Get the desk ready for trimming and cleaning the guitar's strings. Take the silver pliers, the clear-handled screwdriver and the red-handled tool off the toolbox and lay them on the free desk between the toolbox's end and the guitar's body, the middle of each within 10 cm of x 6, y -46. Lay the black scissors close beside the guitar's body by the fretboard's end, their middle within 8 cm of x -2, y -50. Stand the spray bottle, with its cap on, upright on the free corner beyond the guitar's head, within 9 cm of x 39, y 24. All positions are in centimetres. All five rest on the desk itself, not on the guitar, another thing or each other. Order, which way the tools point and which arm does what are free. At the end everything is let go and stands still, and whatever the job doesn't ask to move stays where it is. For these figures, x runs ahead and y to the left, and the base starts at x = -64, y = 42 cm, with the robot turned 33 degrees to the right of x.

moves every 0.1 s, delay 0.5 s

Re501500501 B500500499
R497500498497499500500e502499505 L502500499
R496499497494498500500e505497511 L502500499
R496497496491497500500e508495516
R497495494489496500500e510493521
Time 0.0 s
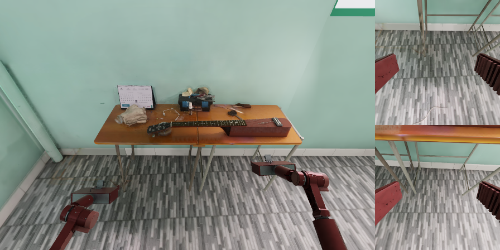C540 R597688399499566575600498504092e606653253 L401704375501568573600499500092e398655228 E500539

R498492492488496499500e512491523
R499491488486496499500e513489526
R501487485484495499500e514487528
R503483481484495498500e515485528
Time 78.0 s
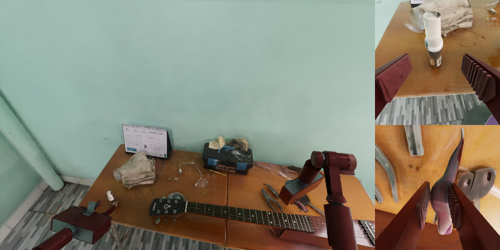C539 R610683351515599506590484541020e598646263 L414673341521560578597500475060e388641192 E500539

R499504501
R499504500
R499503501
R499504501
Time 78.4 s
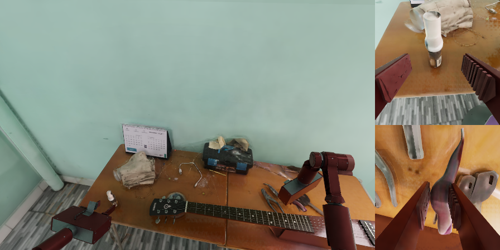C539 R610685351514599507590484541020e598646263 L414673341521560578597500475060e388641192 E500539

R499504501
R500504501
R499504500
R499504500
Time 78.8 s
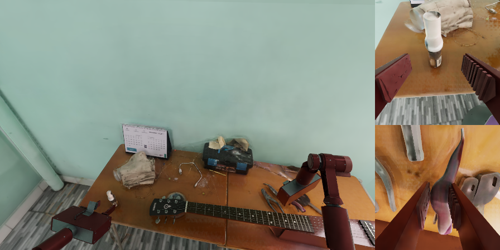C539 R610687352515599507590483541020e597646262 L414673341521560578597500475060e388641192 E500539

R500502500
hold
hold
hold
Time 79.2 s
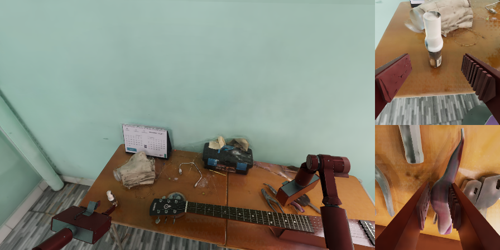C539 R609688352515599507590483541020e597646262 L414673341521560578597500475060e388641192 E500539

R500501500500500500514
R499500501500500500514
R499500501500500500505
hold
hold
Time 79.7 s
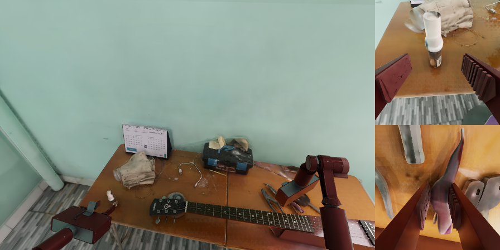C539 R609689352515599507590483541024e597646261 L414673341521560578597500475060e388641192 E500539

hold
R499495500
R498490499
R499489499
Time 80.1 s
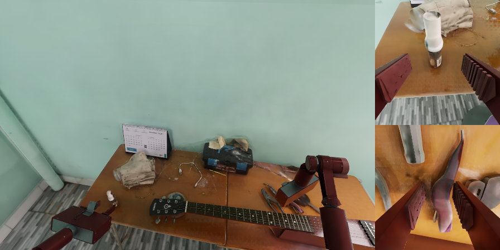C539 R609689352515599507590483541033e597646262 L414673341521560578597500475060e388641192 E500539

R499489500
R499488500
R499488501
R500489501
R500489500
R500488500
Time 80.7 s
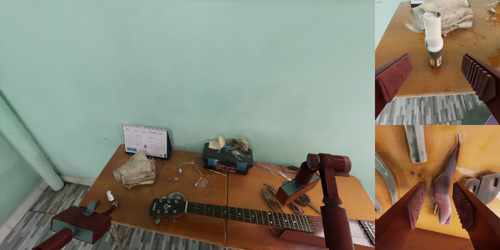C539 R609685352515599507590483540033e597646263 L414673341521560578597500475060e388641192 E500539

R500488501
R500494501
hold
hold
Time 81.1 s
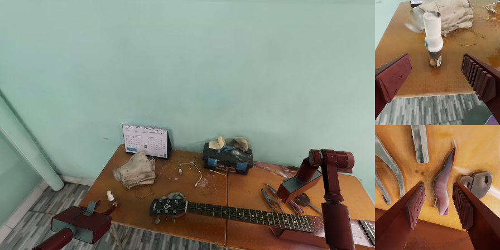C539 R608680352515599507590483541033e597645265 L414673341521560578597500475060e388641192 E500539

hold
hold
hold
hold
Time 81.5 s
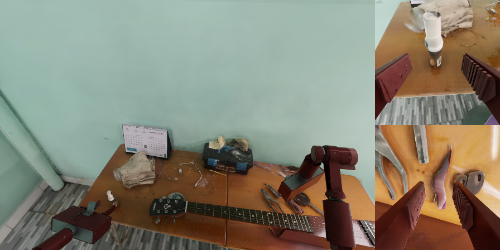C539 R608677352515599508590483541033e597645266 L414673341521560578597500475060e388641192 E500539

hold
hold
hold
hold
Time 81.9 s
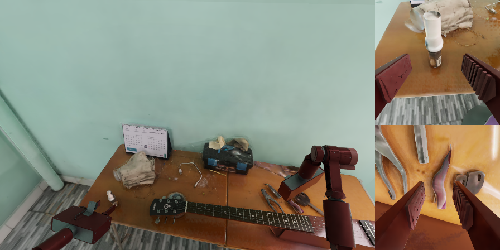C539 R608677352515599508590483541033e597645266 L414673341521560578597500475060e388641192 E500539

hold
hold
hold
hold
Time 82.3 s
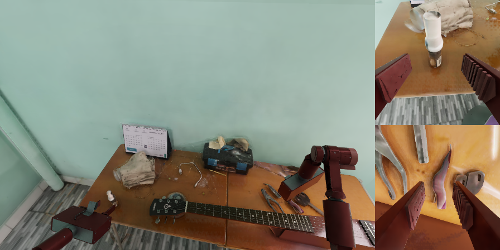C539 R608677352515599508590483541033e597645266 L414673341521560578597500475060e388641192 E500539

done
